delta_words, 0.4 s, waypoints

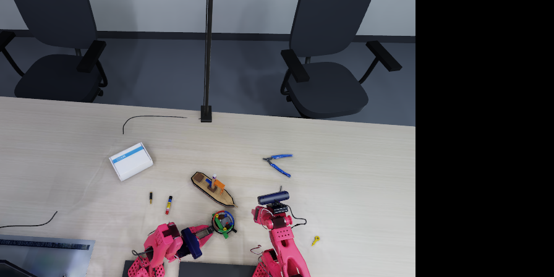R 179 784 257, -9 88 46, 97 18 -17, 19. L 24 860 219, 79 43 44, 49 0 -87, 19. Camera 878, 2 82 57, 100 -3 0

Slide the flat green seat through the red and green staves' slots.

R right 1 down 1 tipaway 0 close 8 L right 0 tipnear 1 tipleft 1 open 12
